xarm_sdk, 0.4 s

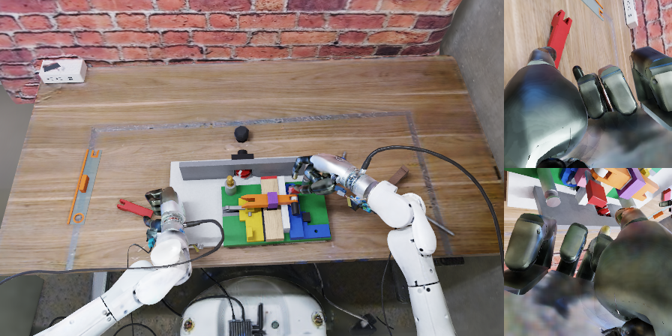R 486 -115 157, -2 86 -51, -100 -4 -3, 16, tips 43 -147 237, 44 -171 236, 32 -140 150, 53 -143 142, 67 -149 120. L 471 285 50, 29 74 -61, 93 -36 0, 34, tips -8 144 239, -7 188 237, 4 149 142, 22 154 132, 41 162 118. Camera 0 22 1123, 48 -2 -88, -5 -100 0
right.set_servo_cartesian([485.8, -114.6, 157.2, -176.7, 59.0, -85.1])
right.set_gripper_position(147)
right.move_thumb(42.7, -146.8, 236.9)
right.move_index(43.9, -171.0, 236.5)
right.move_middle(31.6, -140.3, 150.0)
right.move_ring(53.2, -143.4, 142.3)
right.move_little(67.0, -149.2, 119.7)
left.set_servo_cartesian([470.9, 285.1, 50.4, 179.7, -52.7, 69.2])
left.set_gripper_position(303)
left.move_thumb(-7.9, 143.9, 238.7)
left.move_index(-6.9, 188.2, 236.6)
left.move_middle(4.1, 149.1, 142.0)
left.move_ring(22.1, 153.6, 132.4)
left.move_little(40.8, 162.1, 118.0)

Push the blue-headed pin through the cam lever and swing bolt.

right.set_servo_cartesian([485.8, -114.5, 157.3, -176.6, 58.9, -84.9])
right.set_gripper_position(166)
right.move_thumb(42.8, -147.4, 236.6)
left.set_servo_cartesian([471.8, 287.4, 44.4, 179.8, -52.7, 69.1])
left.set_gripper_position(330)
left.move_thumb(-7.8, 144.1, 238.6)
left.move_index(-6.7, 187.4, 236.4)
left.move_ring(22.1, 153.5, 132.5)
